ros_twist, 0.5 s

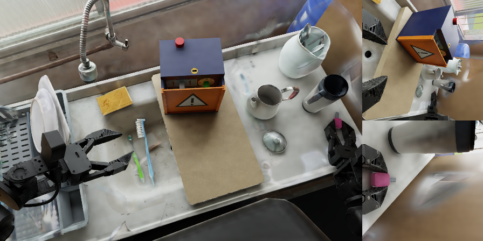R 293 -601 8, 84 -45 -31, -48 -88 0, 26. L 370 96 197, 25 -84 -48, -94 -33 10, 59. Camera 151 12 874, 33 -10 -94, -29 -96 0

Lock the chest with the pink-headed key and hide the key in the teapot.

right_twist: {linear: {x: -0.019, y: 0.095, z: 0.089}, angular: {x: 0.13, y: -0.06, z: 0.42}}
right_gripper: {position: 0.012}
left_twist: {linear: {x: 0.000, y: 0.000, z: 0.000}, angular: {x: 0.00, y: 0.00, z: 0.00}}
left_gripper: {position: 0.060}
